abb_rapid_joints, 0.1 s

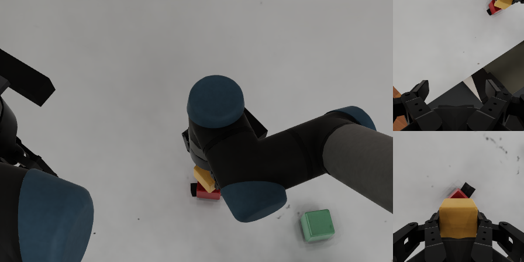R joints -165 -80 130 -140 -90 72, 378 -15 97, 1 0 -100, -85 -53 0, 45. L joints -203 -118 116 -89 -90 17, 325 255 365, 1 -1 -100, -65 -76 0, 85. Camera 70 55 962, 42 -6 -91, -14 -99 0
T_ROB_R: MoveAbsJ [-165.4,-80.5,130.3,-140.0,-90.1,72.2], vmax, fine, tool0;
T_ROB_R: g_MoveTo 45.0;
T_ROB_L: MoveAbsJ [-203.0,-117.6,116.2,-88.9,-90.2,17.2], vmax, fine, tool0;
T_ROB_L: g_MoveTo 84.9;

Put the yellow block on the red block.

T_ROB_R: MoveAbsJ [-165.2,-78.3,130.7,-142.5,-90.1,72.4], vmax, fine, tool0;
T_ROB_R: g_MoveTo 5.3;
